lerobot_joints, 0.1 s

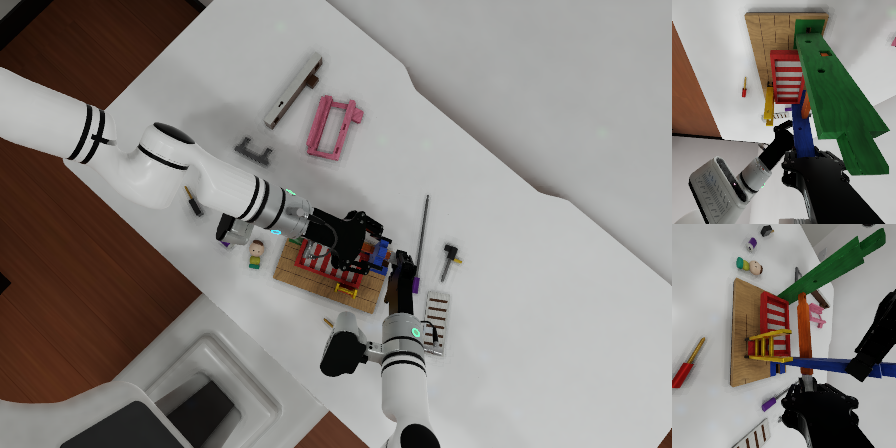R joints 36 95 22 77 -8 -21 -184, 417 -70 92, 57 41 -71, 66 28 70, 19. L joints -56 -87 -7 -73 -51 -14 -20, 393 -32 175, 33 -76 -56, 92 40 0, 38. Camera 319 -14 843, 9 9 -99, 68 -73 0
{"right_j1.pos": 35.8, "right_j2.pos": 95.3, "right_j3.pos": 22.1, "right_j4.pos": 76.5, "right_j5.pos": -7.9, "right_j6.pos": -21.0, "right_j7.pos": -183.7, "right_grip.pos": 30, "left_j1.pos": -55.9, "left_j2.pos": -86.9, "left_j3.pos": -6.7, "left_j4.pos": -73.2, "left_j5.pos": -51.5, "left_j6.pos": -13.9, "left_j7.pos": -20.5, "left_grip.pos": 61}

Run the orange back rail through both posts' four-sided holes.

{"right_j1.pos": 35.8, "right_j2.pos": 95.3, "right_j3.pos": 22.1, "right_j4.pos": 76.5, "right_j5.pos": -8.0, "right_j6.pos": -20.9, "right_j7.pos": -183.6, "right_grip.pos": 0, "left_j1.pos": -55.9, "left_j2.pos": -86.9, "left_j3.pos": -6.7, "left_j4.pos": -73.2, "left_j5.pos": -51.5, "left_j6.pos": -13.9, "left_j7.pos": -20.5, "left_grip.pos": 60}
